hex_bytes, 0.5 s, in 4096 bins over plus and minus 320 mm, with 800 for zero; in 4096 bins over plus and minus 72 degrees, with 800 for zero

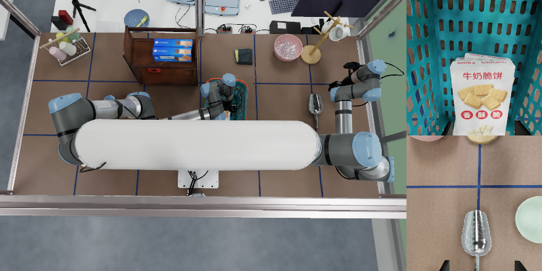R 817 1374 594, -13 99 3, 99 13 0, 87. L 145 1499 469, -1 93 -38, 100 0 -2, 87. Camera 1611, 1 98 22, 100 -1 0

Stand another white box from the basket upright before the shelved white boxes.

8008008008008008000148028037FD800800800000
